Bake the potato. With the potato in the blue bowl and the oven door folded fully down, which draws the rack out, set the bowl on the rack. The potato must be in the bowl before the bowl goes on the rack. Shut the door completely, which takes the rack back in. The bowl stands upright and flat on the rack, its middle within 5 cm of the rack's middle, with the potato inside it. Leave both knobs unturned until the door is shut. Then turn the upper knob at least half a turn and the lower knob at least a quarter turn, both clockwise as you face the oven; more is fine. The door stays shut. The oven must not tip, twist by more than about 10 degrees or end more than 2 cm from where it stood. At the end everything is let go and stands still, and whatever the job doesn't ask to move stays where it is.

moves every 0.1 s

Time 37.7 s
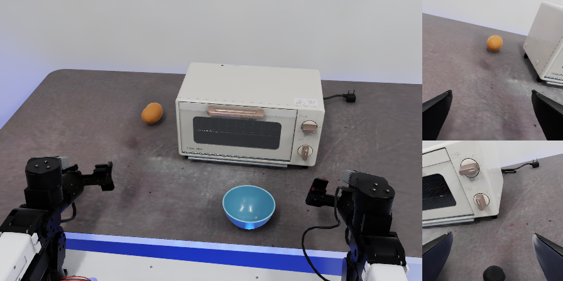C536 R567656427494522597597526500088 L430656442524522595595476481088

L502500508498500501500
L504501515497500502500
L506497526497501503500
L508491533498501504500
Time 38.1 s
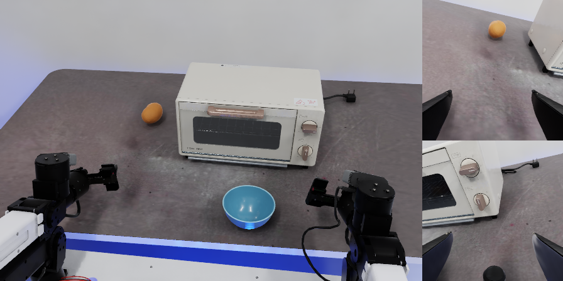C536 R567656427494522597597526500088 L432662447524534591596477483088

L510484539500501505500
L510480542501501505500
L509484541500501504500
L509487540498501504500
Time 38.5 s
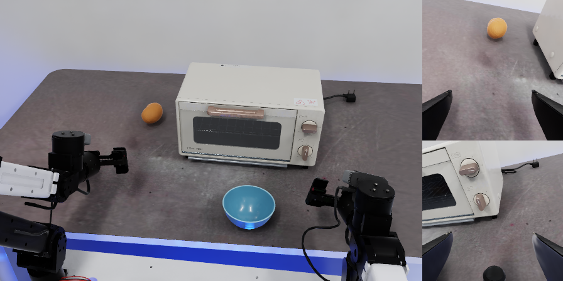C536 R567656427494522597597526500088 L436661460523541588597482483088

L510490540497501505500
L510491541496501505500
L510494539496501505500
L509495539495501505500
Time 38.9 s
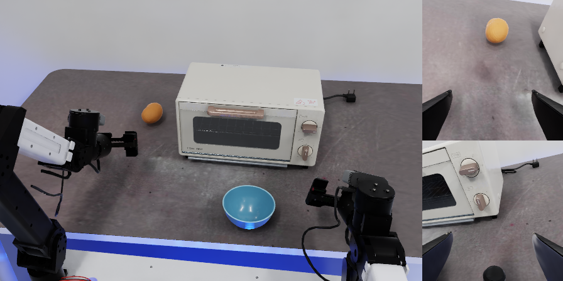C536 R567656427494522597597526500088 L439660474522549585598486483088

L509496539495502505500
L510496539494502505500
L510497538494502505500
L510497538494501505500
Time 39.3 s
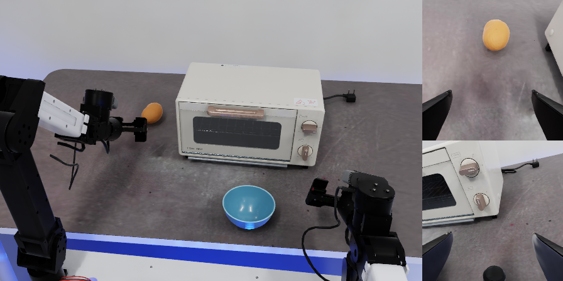C536 R567656427494522597597526500088 L443661487520557580598490482088

L509498538494501506500
L510498538494501506500
L509499537494501505500
L508499533494501505500
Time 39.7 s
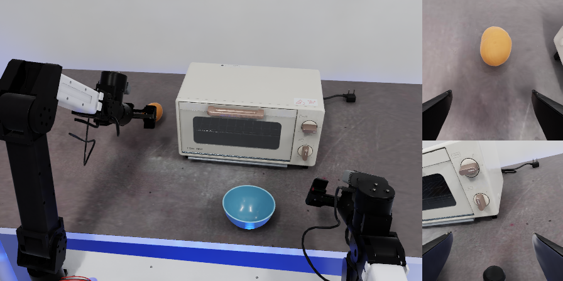C536 R567656427494522597597526500088 L446661500517565574598495481088

L506499524495501504500
L506499520496501503500
L505499520497501502500
L505498519498501502500
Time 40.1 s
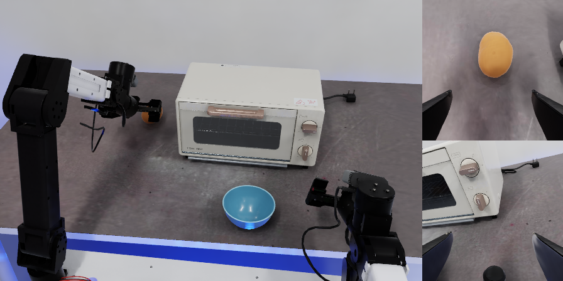C536 R567656427494522597597526500088 L448662507516569570598497481088

L504497516498501502500
L503497514
L503498513499501502500
L503498512
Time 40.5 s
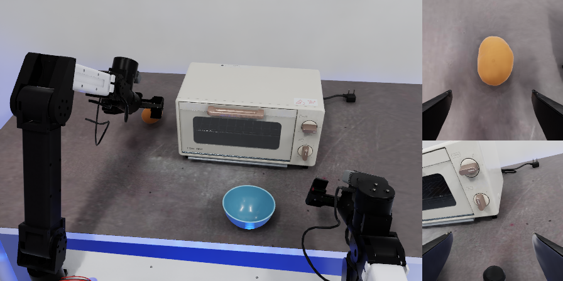C536 R567656427494522597597526500088 L449662511515571568598499480088

L503498512499500502500
L504497512
L503497510
L502497507
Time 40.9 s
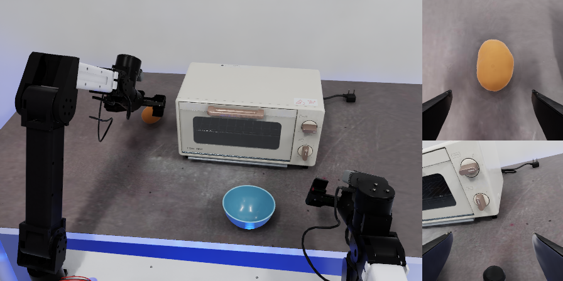C536 R567656427494522597597526500088 L449662513514573567598500480088

L501497506
L501497506
L501497506
L501497504
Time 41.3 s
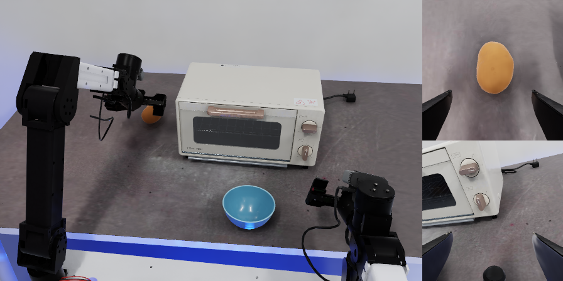C536 R567656427494522597597526500088 L450662514514572568598500480088

L500498502
hold
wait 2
L502505507
L504510514
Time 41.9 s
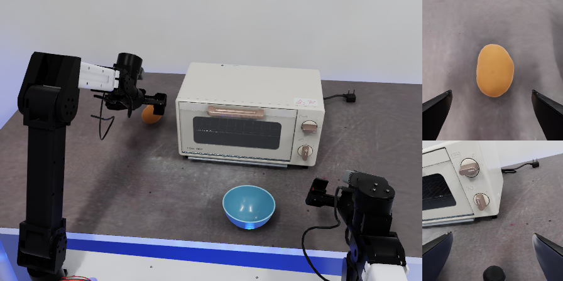C536 R567656427494522597597526500088 L450663516514572568598500480088

L506517521
L507518524
L506513518
L505510515
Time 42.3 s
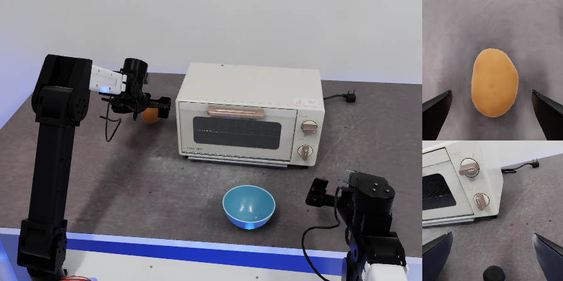C536 R567656427494522597597526500088 L452670522514573567598500480088

L504508514
L504510513
L503509510
L503506509
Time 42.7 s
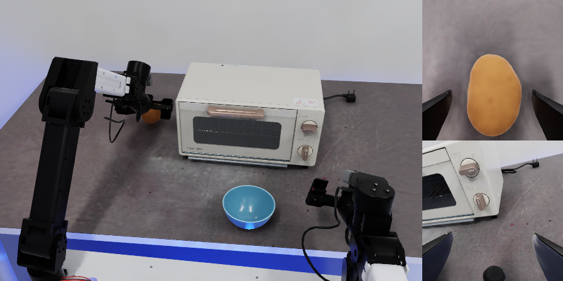C536 R567656427494522597597526500088 L453673527514573567598500480088

L502504508
L502505507
L502505507
L502505507
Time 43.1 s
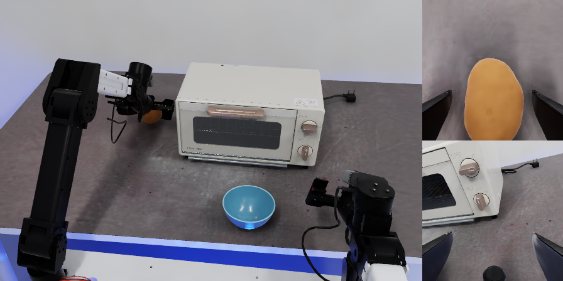C536 R567656427494522597597526500088 L453675529514573567598500480088

L501504505
L501502503
L501501502
L501500502
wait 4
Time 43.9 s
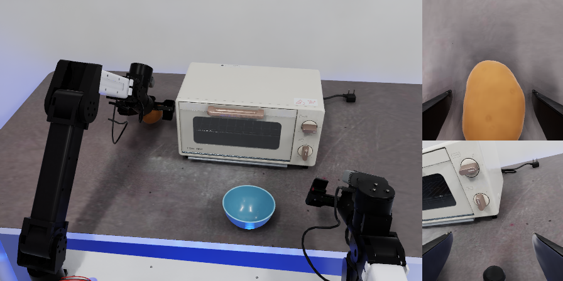C536 R567656427494522597597526500088 L454676530514572568598500480088

hold
hold
L500500500500500500460
L500500500500500500460
L500500500500500500460
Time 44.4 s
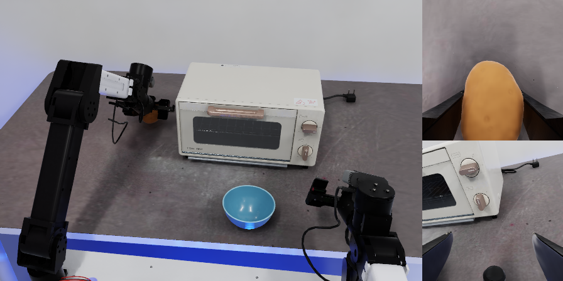C536 R567656427494522597597526500088 L454676530514572568598500480058

L500500500499500500460
L500499500500500500460
L500500499500500500460
L497492496499501500490
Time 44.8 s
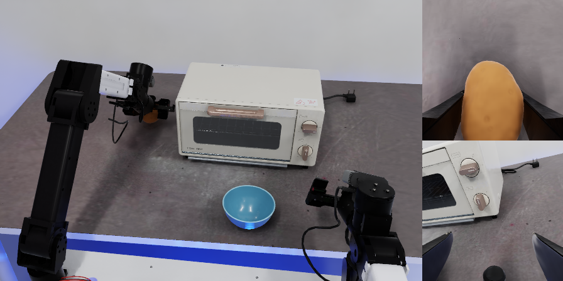C536 R567656427494522597597526500088 L454676530514572568598500480057

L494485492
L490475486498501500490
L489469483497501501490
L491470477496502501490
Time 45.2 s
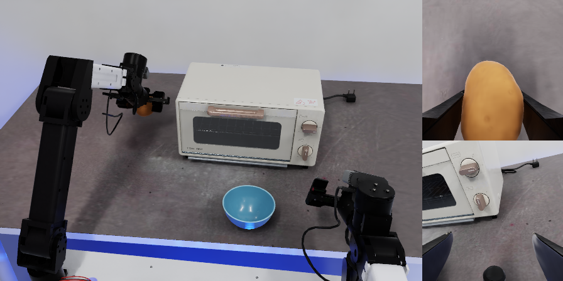C536 R567656427494522597597526500088 L450667526513574567598501480053

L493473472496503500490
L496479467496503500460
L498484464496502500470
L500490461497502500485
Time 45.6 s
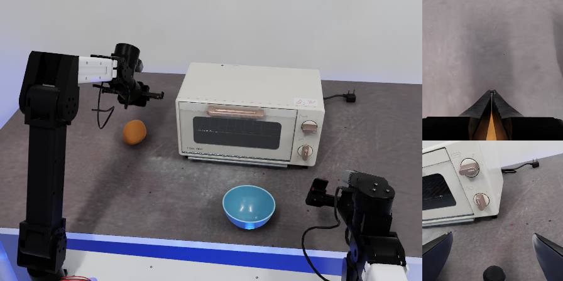C536 R567656427494522597597526500088 L448658515514576564598501478001

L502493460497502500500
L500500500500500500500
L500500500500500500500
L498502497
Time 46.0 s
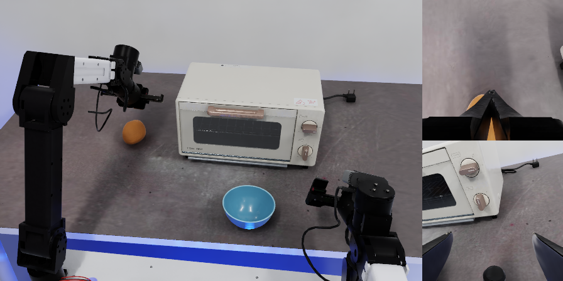C536 R567656427494522597597526500088 L448658511514576563597501477000

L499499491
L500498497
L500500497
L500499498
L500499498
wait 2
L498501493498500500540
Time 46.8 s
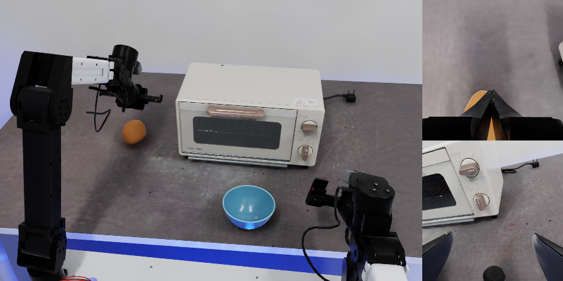C536 R567656427494522597597526500088 L448657509514576563597501477005

L495503488496499501540
L490506481492498501540
L488507478491497501540
L489506481492498501540
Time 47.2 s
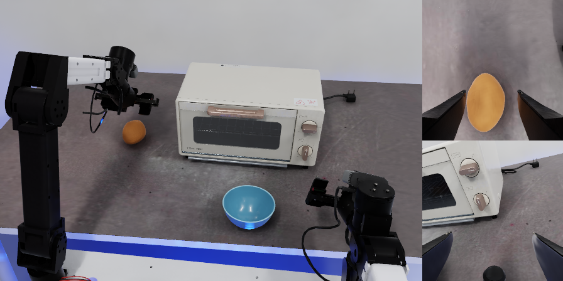C536 R567656427494522597597526500088 L445659503512581557598501478065

L491505484494498501531
L492505486494498501514
L493504487495498501500
L494503490496498500500
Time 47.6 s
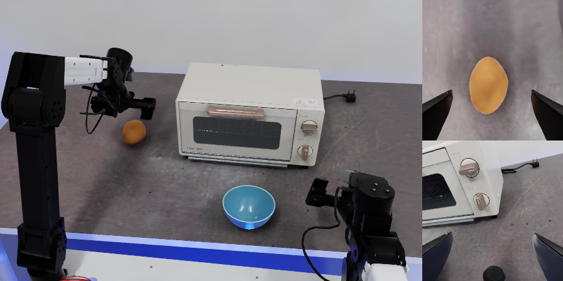C536 R567656427494522597597526500088 L444660499510585552598501479087

L495503492496499500500
L494503492496499500500
L495503491497499500500
L495502491497499500500
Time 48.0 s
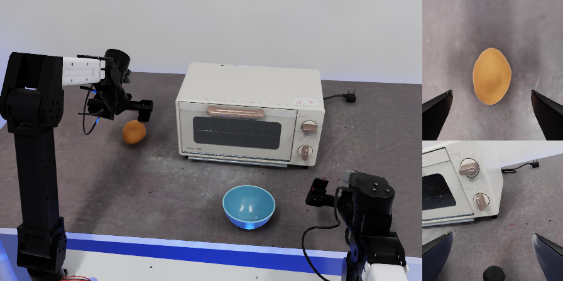C536 R567656427494522597597526500088 L442661496509587549598501481087

L497502493
L498501496
L499501498
hold
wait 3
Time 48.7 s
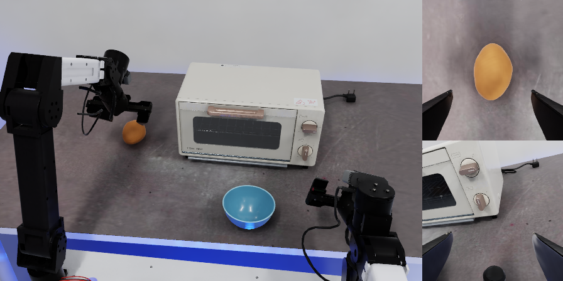C536 R567656427494522597597526500088 L441661495509587548598501481087

L500506503
L501512508499502500500
L503521515499504500500
L504522519500504500500
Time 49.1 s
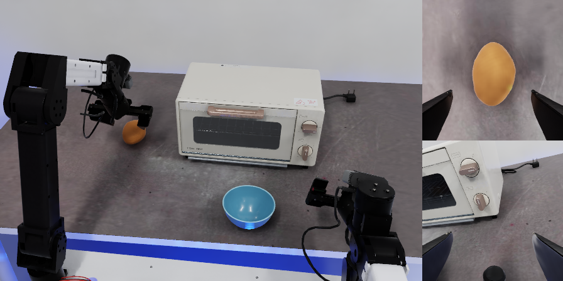C536 R567656427494522597597526500088 L441667498509588546598500479087

L504516516501504499500
L504512513
L504511512
L504512511
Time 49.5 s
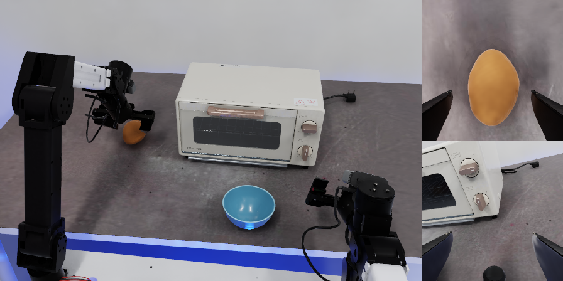C536 R567656427494522597597526500088 L442673502511588545597500477087

L503510509
L503506508
L503505507
L503506506
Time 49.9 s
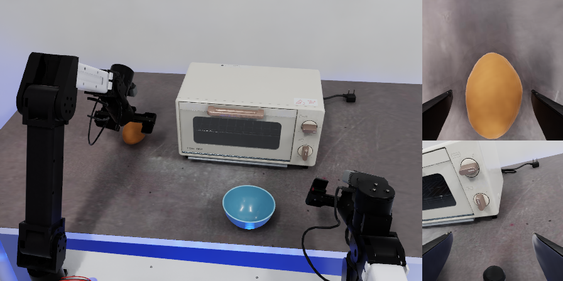C536 R567656427494522597597526500088 L442676503511588546597500477087

L503507506
L503507507
L503504506
L503501504
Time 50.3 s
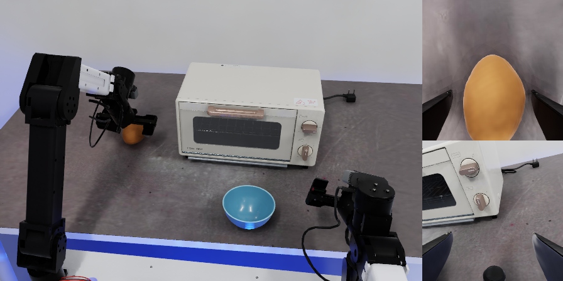C536 R567656427494522597597526500088 L442678505511588546597500477087

L503500503
L502500502
L502500502
L502500502
L502500502
L502500502
L502500502
L502500502
L502500501
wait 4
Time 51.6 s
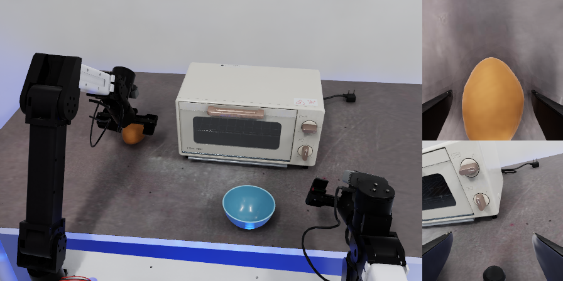C536 R567656427494522597597526500088 L443678505511588546597500477087

L501500500500500500460
L500500500500500500460
L500500500500500500460
L500500500500500501460
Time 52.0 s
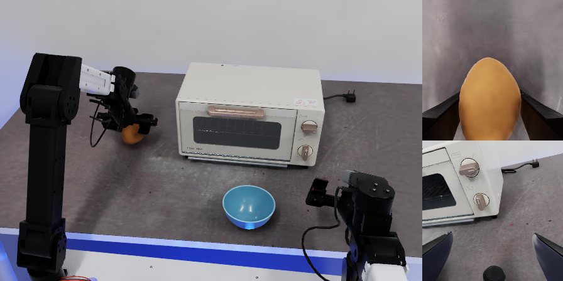C536 R567656427494522597597526500088 L443678505512588546597500476059

L499500500500500501460
L499501500500500501460
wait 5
L499494499
L499488498
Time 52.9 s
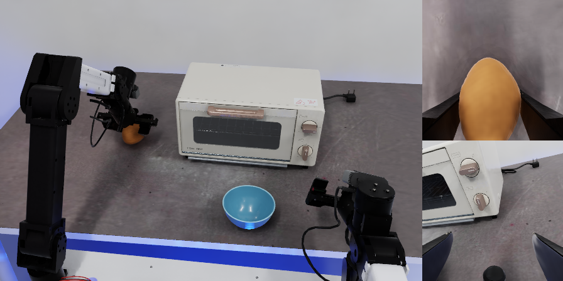C536 R567656427494522597597526500088 L443677505512588546597500476058

L500476494
L500467491
L502465484
L503468477
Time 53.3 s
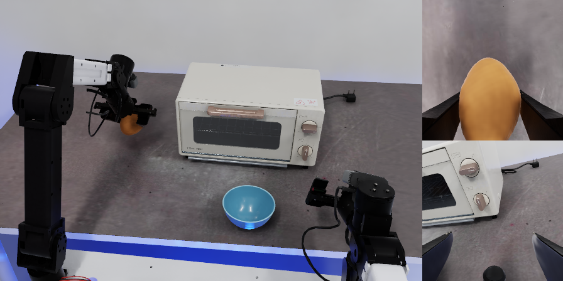C536 R567656427494522597597526500088 L444666501512588547597500475058

L505477469
L506485463498500500490
L507491461
L507492461499500499490
